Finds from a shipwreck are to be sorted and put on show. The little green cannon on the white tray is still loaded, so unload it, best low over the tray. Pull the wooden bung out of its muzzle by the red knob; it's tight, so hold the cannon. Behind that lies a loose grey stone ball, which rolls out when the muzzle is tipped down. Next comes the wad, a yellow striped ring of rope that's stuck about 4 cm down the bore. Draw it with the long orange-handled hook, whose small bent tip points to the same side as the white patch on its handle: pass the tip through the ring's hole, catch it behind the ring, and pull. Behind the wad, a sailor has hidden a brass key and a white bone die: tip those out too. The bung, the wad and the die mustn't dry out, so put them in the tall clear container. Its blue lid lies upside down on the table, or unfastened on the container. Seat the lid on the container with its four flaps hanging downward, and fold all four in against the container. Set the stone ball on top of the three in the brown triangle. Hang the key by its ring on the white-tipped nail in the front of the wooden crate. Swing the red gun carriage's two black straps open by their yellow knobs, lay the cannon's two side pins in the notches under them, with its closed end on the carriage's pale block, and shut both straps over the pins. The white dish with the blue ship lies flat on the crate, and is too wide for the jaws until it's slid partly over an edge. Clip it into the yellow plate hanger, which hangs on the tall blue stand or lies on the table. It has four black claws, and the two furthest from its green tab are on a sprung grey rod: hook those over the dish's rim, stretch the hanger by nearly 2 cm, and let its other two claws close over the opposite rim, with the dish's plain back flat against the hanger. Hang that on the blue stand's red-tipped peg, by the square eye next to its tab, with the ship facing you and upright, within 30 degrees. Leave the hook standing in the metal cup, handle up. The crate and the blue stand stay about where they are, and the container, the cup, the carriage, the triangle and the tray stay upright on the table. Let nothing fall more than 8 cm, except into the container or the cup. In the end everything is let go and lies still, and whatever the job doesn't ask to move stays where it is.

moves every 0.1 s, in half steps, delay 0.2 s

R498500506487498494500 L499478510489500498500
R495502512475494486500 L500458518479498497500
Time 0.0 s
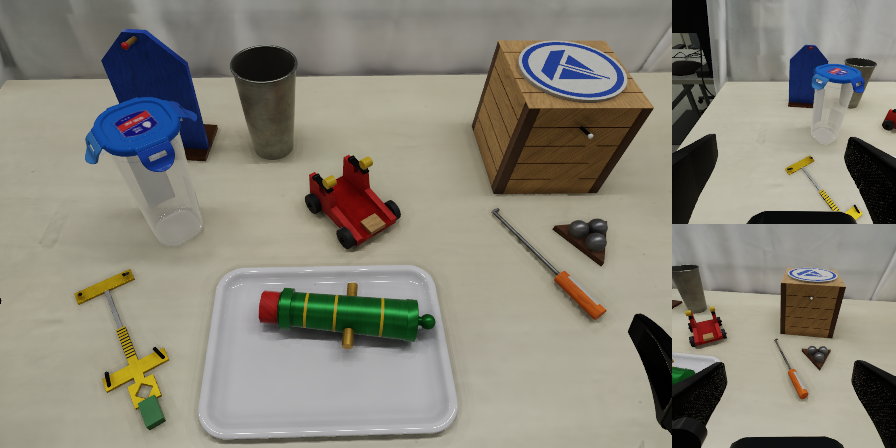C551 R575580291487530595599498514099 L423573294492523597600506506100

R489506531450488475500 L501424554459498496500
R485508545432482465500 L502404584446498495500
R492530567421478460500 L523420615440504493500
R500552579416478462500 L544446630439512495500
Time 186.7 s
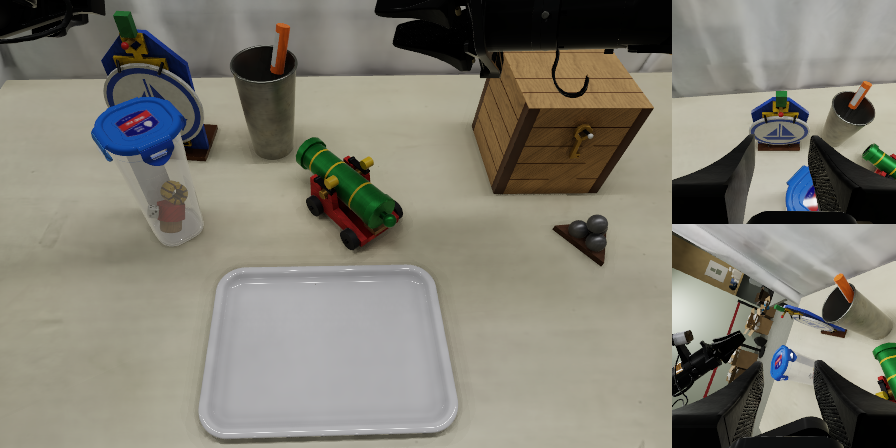C551 R514554348412527539540586533039 L437551355505556583600503492040

done
